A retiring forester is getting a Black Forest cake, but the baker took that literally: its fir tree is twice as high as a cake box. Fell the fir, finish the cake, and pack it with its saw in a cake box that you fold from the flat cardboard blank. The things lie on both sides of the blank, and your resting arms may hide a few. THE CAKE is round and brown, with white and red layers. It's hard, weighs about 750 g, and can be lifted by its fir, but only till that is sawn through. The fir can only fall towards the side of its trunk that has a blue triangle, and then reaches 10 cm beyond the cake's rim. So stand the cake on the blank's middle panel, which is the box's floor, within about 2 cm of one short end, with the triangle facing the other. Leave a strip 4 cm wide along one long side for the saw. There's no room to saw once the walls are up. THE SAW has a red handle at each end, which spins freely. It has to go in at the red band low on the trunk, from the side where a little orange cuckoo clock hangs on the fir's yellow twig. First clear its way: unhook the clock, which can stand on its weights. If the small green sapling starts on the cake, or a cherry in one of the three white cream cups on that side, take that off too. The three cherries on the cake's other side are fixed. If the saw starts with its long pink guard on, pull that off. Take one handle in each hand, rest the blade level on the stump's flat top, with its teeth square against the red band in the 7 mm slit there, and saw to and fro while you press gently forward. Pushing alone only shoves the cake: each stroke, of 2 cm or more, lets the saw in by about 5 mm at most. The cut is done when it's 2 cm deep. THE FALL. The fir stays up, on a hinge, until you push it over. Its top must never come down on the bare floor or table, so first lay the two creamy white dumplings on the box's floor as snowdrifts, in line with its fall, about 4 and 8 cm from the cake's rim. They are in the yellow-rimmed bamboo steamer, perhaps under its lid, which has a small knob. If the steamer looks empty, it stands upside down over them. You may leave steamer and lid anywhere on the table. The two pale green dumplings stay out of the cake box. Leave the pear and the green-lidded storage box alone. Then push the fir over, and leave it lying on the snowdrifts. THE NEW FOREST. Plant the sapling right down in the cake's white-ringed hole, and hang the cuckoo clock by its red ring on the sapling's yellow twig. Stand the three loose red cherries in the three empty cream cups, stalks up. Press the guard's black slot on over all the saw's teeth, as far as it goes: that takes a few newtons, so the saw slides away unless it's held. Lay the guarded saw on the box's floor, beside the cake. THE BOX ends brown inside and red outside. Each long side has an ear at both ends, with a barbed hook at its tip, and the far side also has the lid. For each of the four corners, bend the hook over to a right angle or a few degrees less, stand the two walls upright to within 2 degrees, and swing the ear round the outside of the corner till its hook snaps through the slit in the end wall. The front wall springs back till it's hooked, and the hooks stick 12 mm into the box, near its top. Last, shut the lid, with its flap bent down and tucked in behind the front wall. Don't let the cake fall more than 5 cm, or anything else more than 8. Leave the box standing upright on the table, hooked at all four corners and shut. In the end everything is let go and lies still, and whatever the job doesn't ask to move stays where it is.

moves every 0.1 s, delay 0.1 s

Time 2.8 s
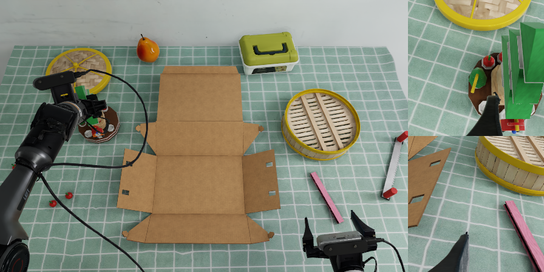C562 R577688297502540592597479507100 L425669363483575564596498528059

L502498510
L502498510
L502498510499500501500
L502499508
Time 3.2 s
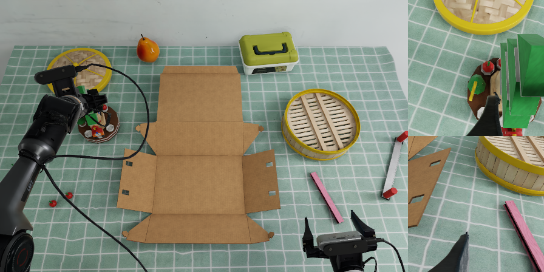C562 R577688297502540592597479507100 L425668366481576562596499529059

L503500505
L503500503
L502500502
L502500501
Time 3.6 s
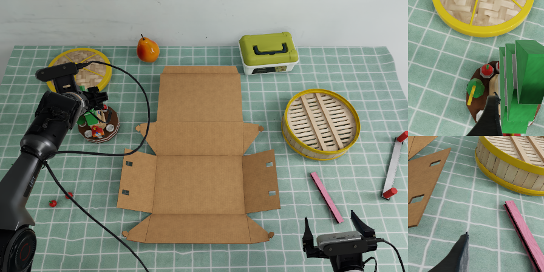C562 R577688297502540592597479507100 L425668367481576562596500529059

L502500501
L502500501
hold
hold
hold
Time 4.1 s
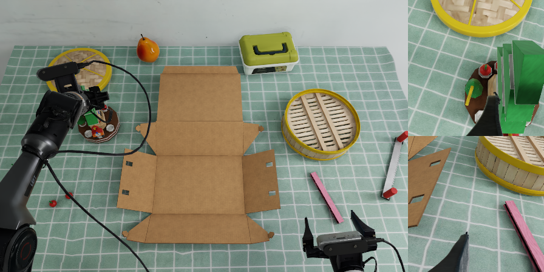C562 R577688297502540592597479507100 L426668367481576562596500529059

hold
L496506505500499500500
L492511509
L491515513
L491514515
L492511515
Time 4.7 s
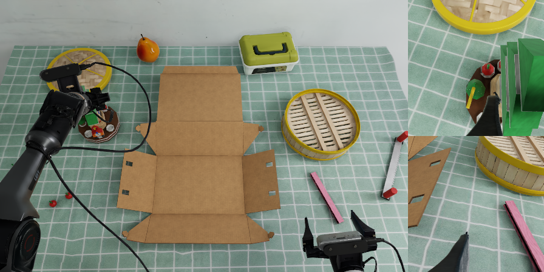C562 R577688297502540592597479507100 L425673369481578560596501529059

L493508513
L495505511
L496504510
L496503510
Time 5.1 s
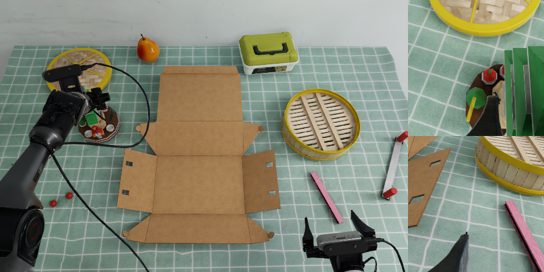C562 R577688297502540592597479507100 L423677372481578560596501529059

L495503509
L495504509
L496503508
L497500506
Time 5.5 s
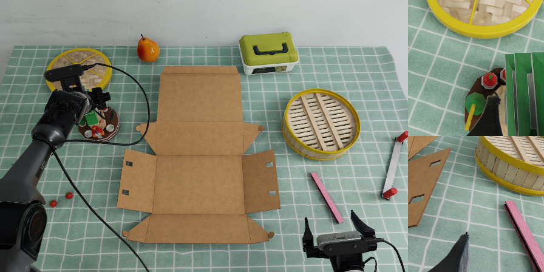C562 R577688297502540592597479507100 L423679374481578560596501529059

L497498505
L497497504
L497497504
L497497503
L497497503
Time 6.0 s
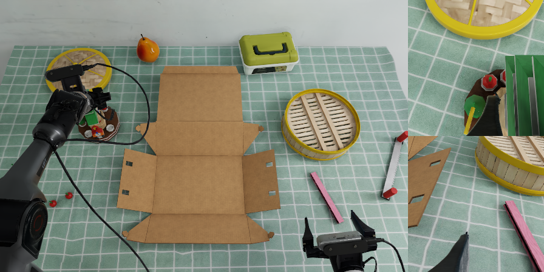C562 R577688297502540592597479507100 L423680375481578560596501529059

L498497503
L499498501
hold
hold
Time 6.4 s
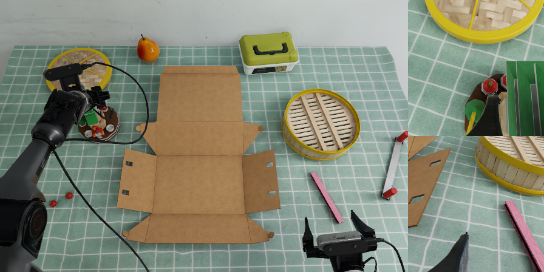C562 R577688297502540592597479507100 L422679376481577561596501529059

hold
hold
L500500500500499500460
L500500500500499500460
L500500500500499500460
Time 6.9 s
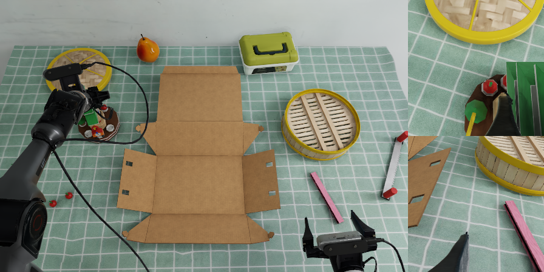C562 R577688297502540592597479507100 L422679376481576562596500529034

L500500500500500500475
L500500500500500500477
L501501500500500500477
L501500500500500500477
L501489500
L500478501502500500490
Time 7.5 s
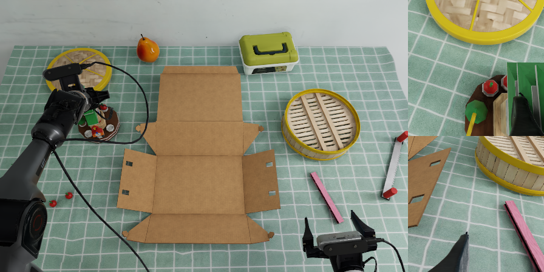C562 R577688297502540592597479507100 L422679376481576562595500530024

L500473501
L501468500
L502469502504501500490
L502470504506501500490
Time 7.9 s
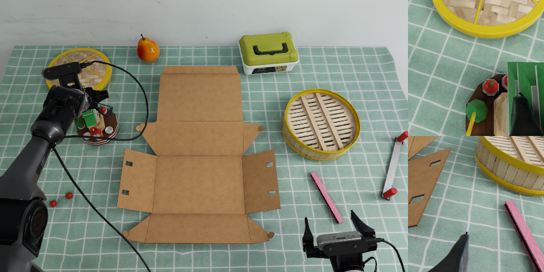C562 R577688297502540592597479507100 L421678374479579557595502531024

L502471507508502500490
L502471508508502500490
L503471508508502500490
L503471508508502499490
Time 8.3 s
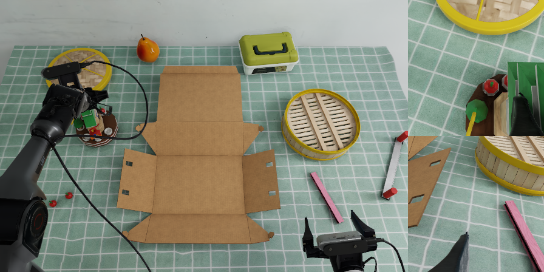C562 R577688297502540592597479507100 L421678374479580556595503531024

L502474507508502499490
L502478505507501500490
L501483504506501500490
L501489504504501500490
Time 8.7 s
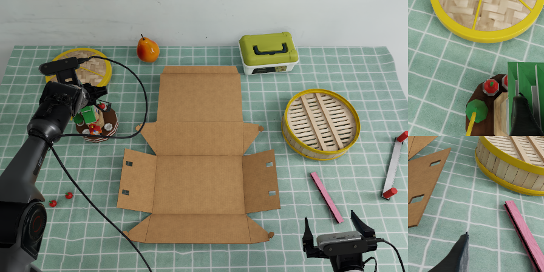C562 R577688297502540592597479507100 L422674375480578559595501530024

L500495503
L500498502
hold
hold
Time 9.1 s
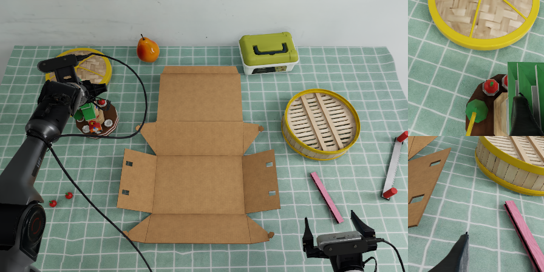C562 R577688297502540592597479507100 L422672376481577561595500530024

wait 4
L507496496
L514491492
L523486485499501499490
L531483479498501498490
L528488481497500498490
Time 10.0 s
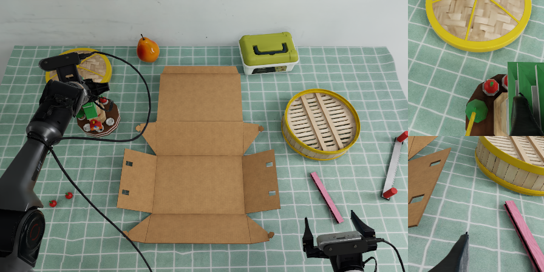C562 R577688297502540592597479507100 L426667374481575563596500528024

L529489480497500498490
L530489479497501499490
L526491480
L528491479498501499490
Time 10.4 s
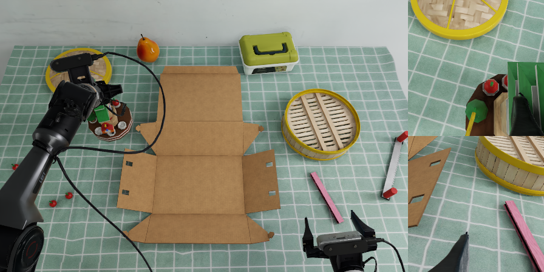C562 R577688297502540592597479507100 L437662368484576563597499526024

L531492478499501499490
L527495480498501499490
L529498478498502499490
L531502476497502500490
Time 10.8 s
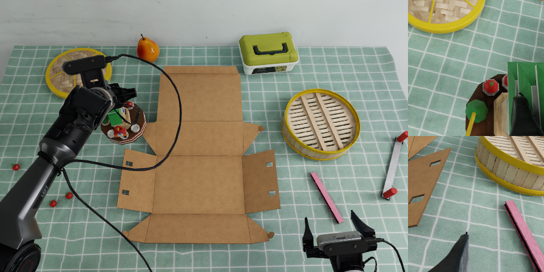C562 R577688297502540592597479507100 L447657363488575565597496522024

L526504478496501501490
L526507478496501501490
L526509478497502501490
L528512476497503502490
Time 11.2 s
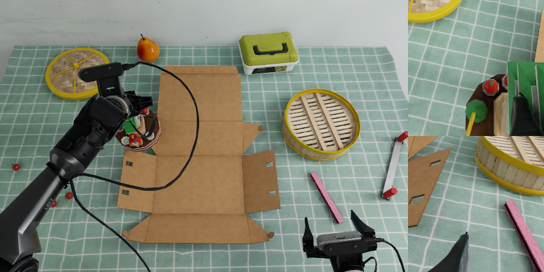C562 R577688297502540592597479507100 L458656356492576565598495518024

L530514475496503502490
L531517474496503502490
L531520474496503503490
L524519478497502503490
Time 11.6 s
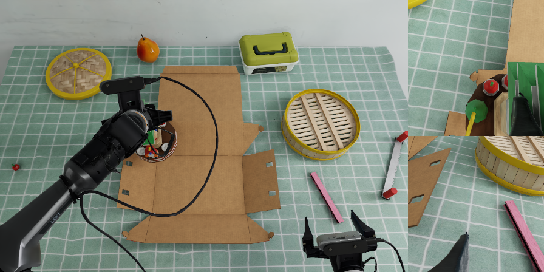C562 R577688297502540592597479507100 L469658349497576565599494512024

L522522478497502504490
L522525478497503505490
L519524481497503505490
L517524483498503505490
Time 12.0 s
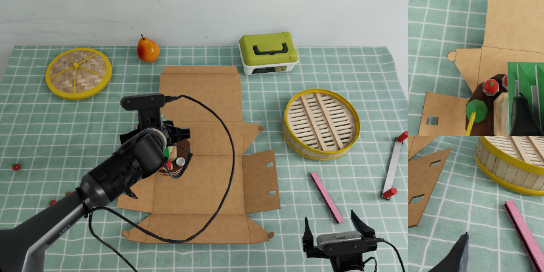C562 R577688297502540592597479507100 L479663342500577564600495506024

L515524487498503505490
L513524489499502505490
L510523491498501505490
L507521492498501506490
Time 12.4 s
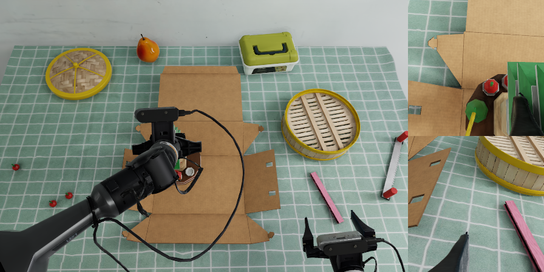C562 R577688297502540592597479507100 L485666337503576564600495501024

L503518494498500506490
L501517495498500506490
L500517496498500506490
L500518495498500506490
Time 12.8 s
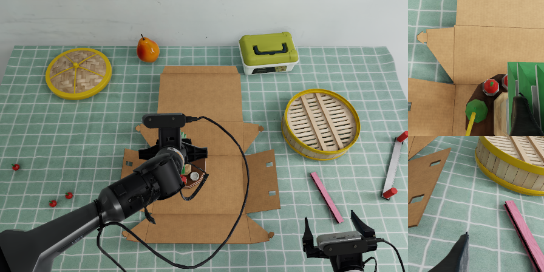C562 R577688297502540592597479507100 L488669336504576564600496499024

L501518495498500506490
L501518494499500506490
L499517495499499506490
L497515497498499505490
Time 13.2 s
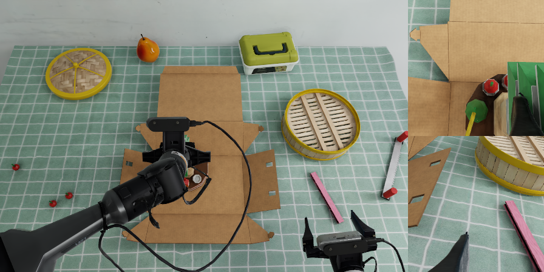C562 R577688297502540592597479507100 L490670335505576564600496497024

L495513498498498505490
L494512498498498506490
L493512498498498506490
L493512498498498506490
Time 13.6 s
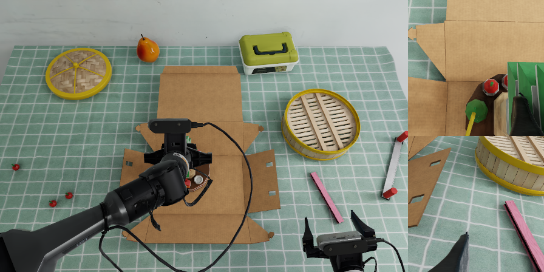C562 R577688297502540592597479507100 L491671334505576565600496497024

L493511498498498505490
L494508498499498504490
L495504499499499503490
L497501500
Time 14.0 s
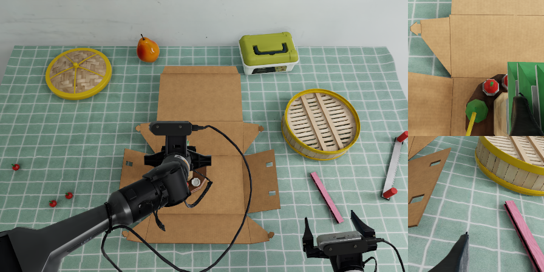C562 R577688297502540592597479507100 L489674334502577564600500498024

hold
hold
hold
hold
hold
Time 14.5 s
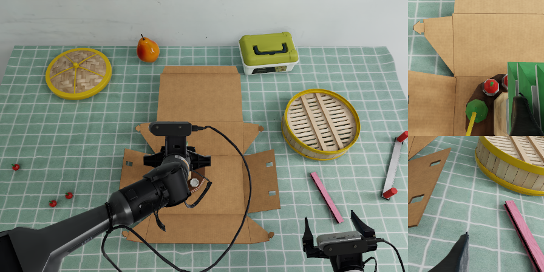C562 R577688297502540592597479507100 L489674334501577563600501498024

L499504500
L498508500
L498511499500499500490
L499510500
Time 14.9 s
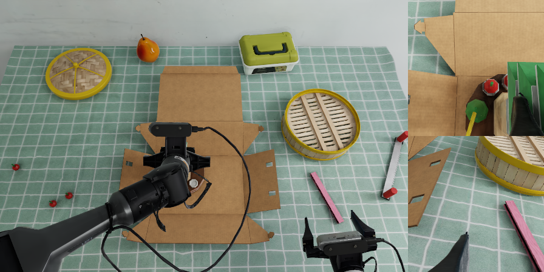C562 R577688297502540592597479507100 L488675334500578563600501498024

L500509501
L502509501
L502510501
L502510501
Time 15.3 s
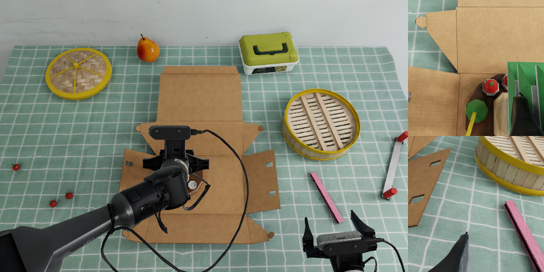C562 R577688297502540592597479507100 L488678333499577563600502499024

L501507501
L501504501
L501504500
L501504500
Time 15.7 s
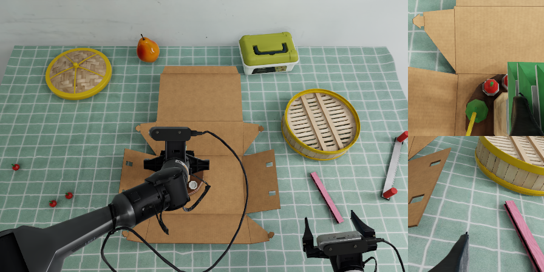C562 R577688297502540592597479507100 L488679334500577564600501499024

L501504500
L501504500
L501504499
L501504499
L501503499
L500503499
L500503499
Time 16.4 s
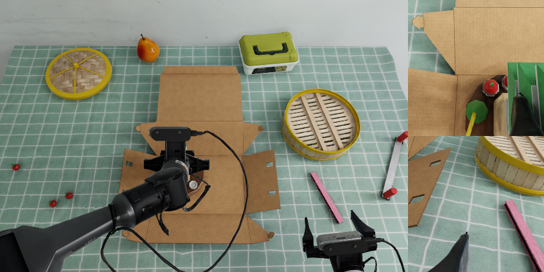C562 R577688297502540592597479507100 L488679334500577564600501499024

L500503499
L501503499
L501502499
L500502499
L500502499
L500502499
L500502499
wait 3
L500501500499500500533
L500501500499500500533
L499501499499500500525
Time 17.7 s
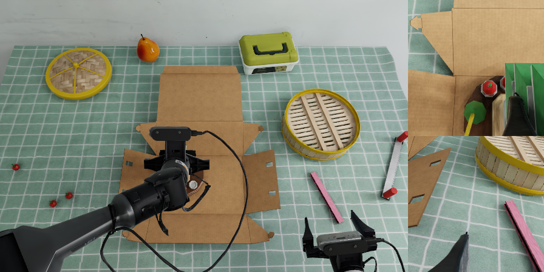C562 R577688297502540592597479507100 L489679334502576565600500498040

L496502498499498502506
L495502498499498502500
L495502499
L495502499
L496496494
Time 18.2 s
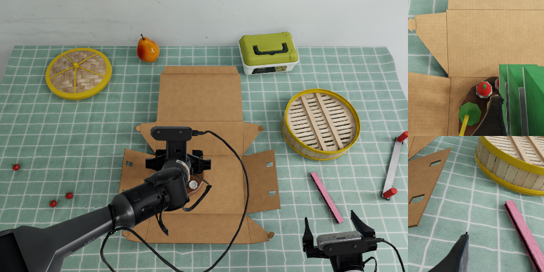C562 R577688297502540592597479507100 L489678334503576565600499497055

L498489488
L499479480
L501470474
L501471476
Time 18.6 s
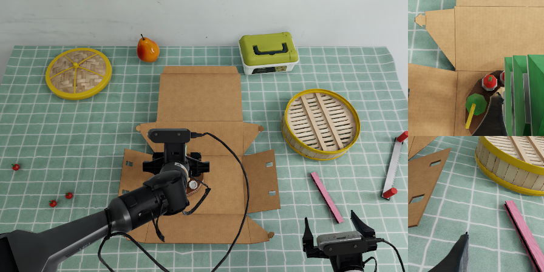C562 R577688297502540592597479507100 L488675330500576564600500499055

L500477480
L500487488
L500494493
L501497497
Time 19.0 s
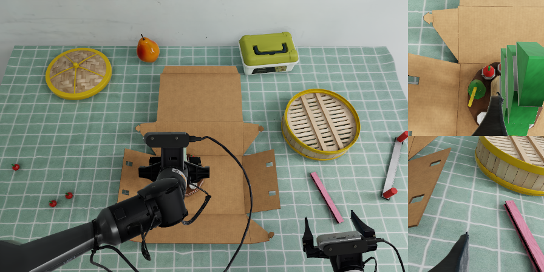C562 R577688297502540592597479507100 L488668325500576565600500499055

L502497498
L502497498
L502497498
L501498498
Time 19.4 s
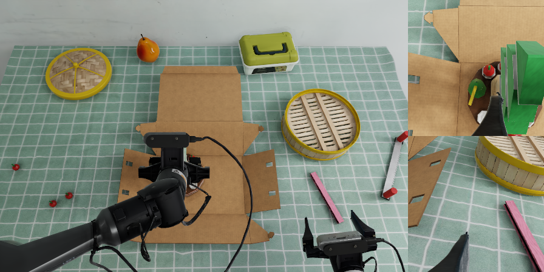C562 R577688297502540592597479507100 L488668325500576565600500499055

hold
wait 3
L500508497499500500500
L500515493
L500528487497500500495
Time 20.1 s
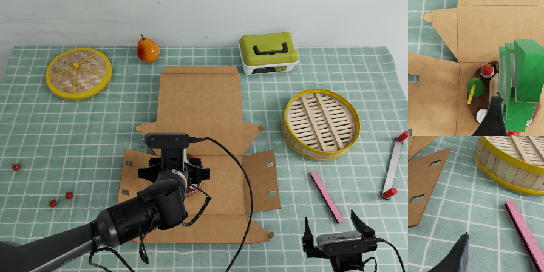C562 R577688297502540592597479507100 L488668324501577564600500498055

L500537483496500500495
L502535485
L503532486498501499500
L503528489
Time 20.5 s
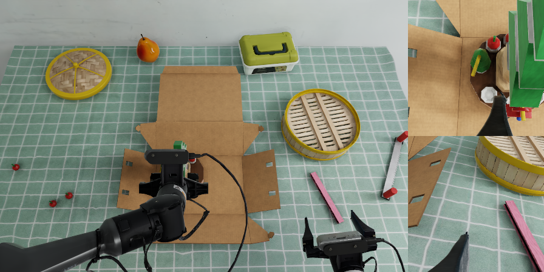C562 R577688297502540592597479507100 L487678318500579561600501499051

L502526491
L502523492499501500500
L502521494
L502517496
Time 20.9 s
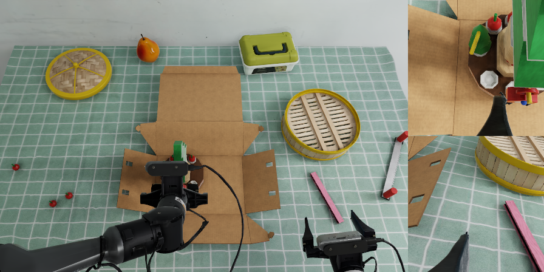C562 R577688297502540592597479507100 L487684314501580560600500499051

L502515497499501501495
L501514497499501501495
L501515497
L501515496
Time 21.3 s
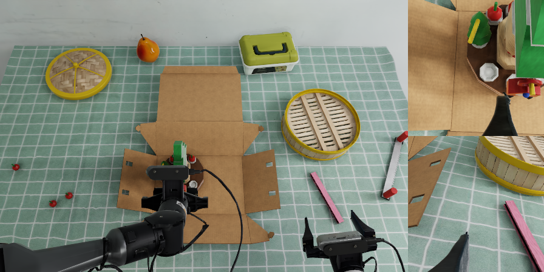C562 R577688297502540592597479507100 L487687313501581559600500499047

L501515496
L501512497
L501510499
L501508500
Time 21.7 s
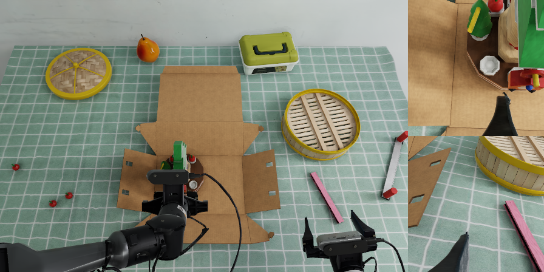C562 R577688297502540592597479507100 L487690312501581559600500500047

L501507500
L501507500
L501507500
L500506500
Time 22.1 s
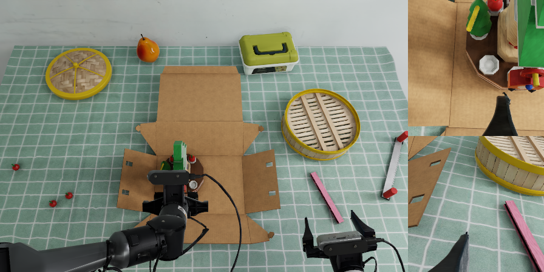C562 R577688297502540592597479507100 L488690312501581559600500499047

L500503500
hold
hold
hold
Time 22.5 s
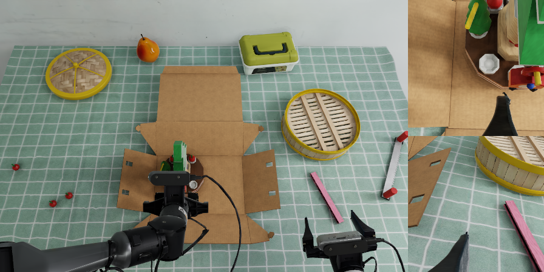C562 R577688297502540592597479507100 L488691312500581559600501498047

L499505505499502499500
L498509510499503498500
L499514514499503498500
L499514514
L500512512500502499500
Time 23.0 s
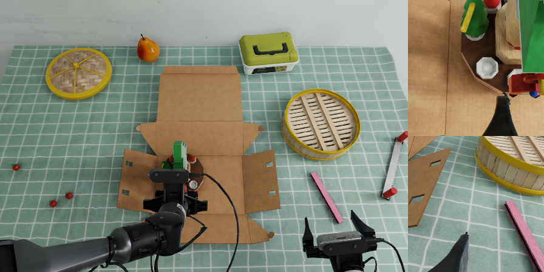C562 R577688297502540592597479507100 L488695314504581558600498496047

L499510510
L499508509
L499507508
L499507507
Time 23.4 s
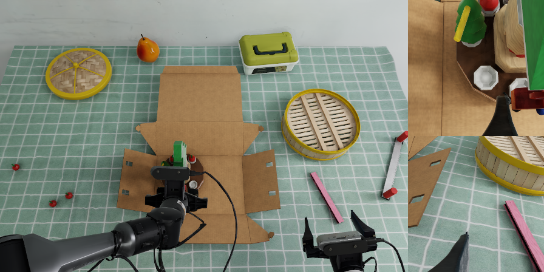C562 R577688297502540592597479507100 L488698317506581558600498493047

L498507507
L498506507
L498504505
L498501504
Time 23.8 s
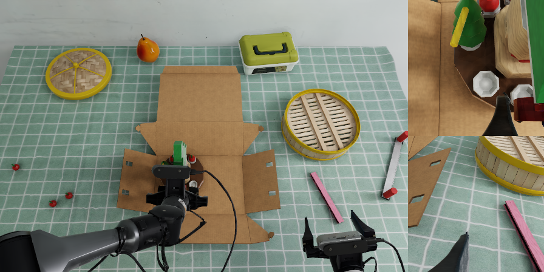C562 R577688297502540592597479507100 L488701319506581558600498493047

L498500503
L498500502
L498500502
L498499502
L498500502
hold
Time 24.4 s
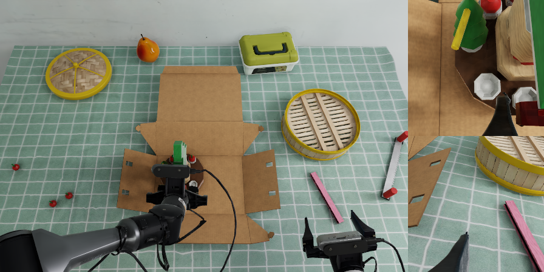C562 R577688297502540592597479507100 L488701319505581558600498494047

hold
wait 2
L500500500500500499495
L500500500500500500495
L500500500500500500490
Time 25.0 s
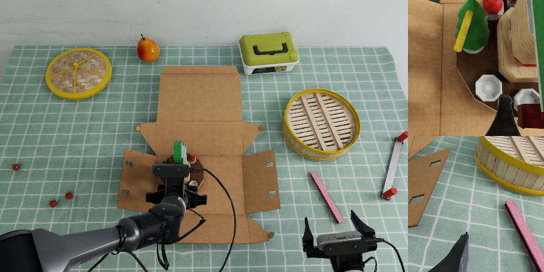C562 R577688297502540592597479507100 L488701320506581558600497494043

L500499500500500500490
L500499500500500500490
L500499500500500500490
L500500500500500500490
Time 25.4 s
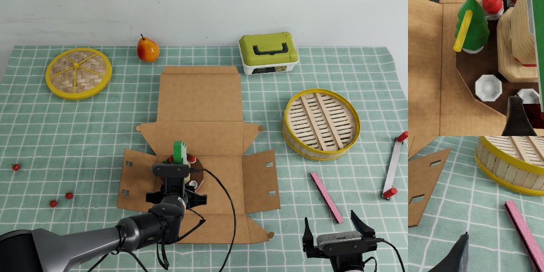C562 R577688297502540592597479507100 L488701320506581558600497494030

L501499500500500500490
L501499500500500500495
L501500500500500500495
L501497495500500499495
